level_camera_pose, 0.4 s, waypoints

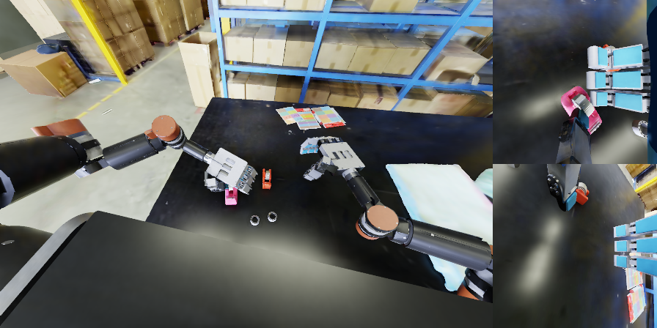R 255 530 399, -16 98 9, -40 1 -92, 99, tips -100 -46 146, -136 -163 144, -109 -182 141, -80 -198 138. L -63 592 348, -4 92 39, 100 2 5, 6, tips -99 72 131, -87 95 122, -54 97 105, -27 110 95. Base. Head 12 52. Camera 650, -1 78 62, 100 1 0
R564632350484598509460501408099t500500500i500500500m500500500r500500500 L484648337496592539600502505006t500500500i500500500m500500500r500500500 B500500500 E500500

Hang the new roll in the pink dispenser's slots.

R564632350483598509461501408101t500499500i500501500m501501500 L484649337496592539600502505006t500499501i500501500m500499499r500500499 E499498
